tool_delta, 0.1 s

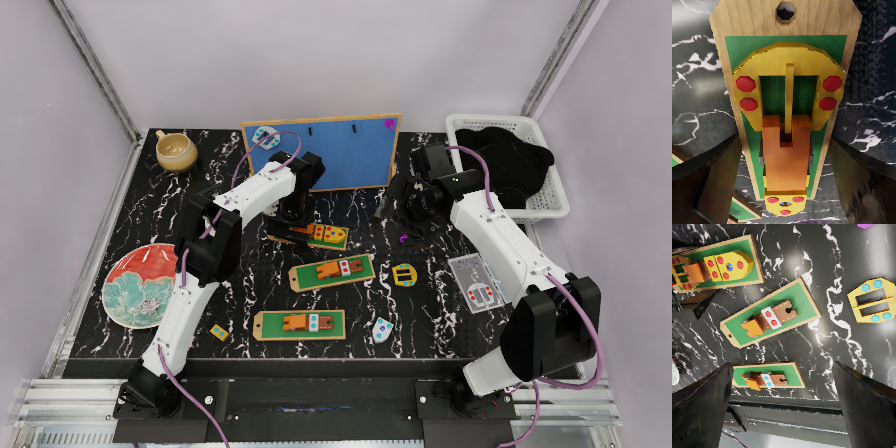R 135 717 440, -26 89 37, 86 39 -33, 78. L -63 875 531, -10 99 3, 15 -1 99, 68. Camera 889, 2 84 54, 100 -2 0

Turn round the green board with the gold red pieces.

R500500500500500500501 L501498500501501501491
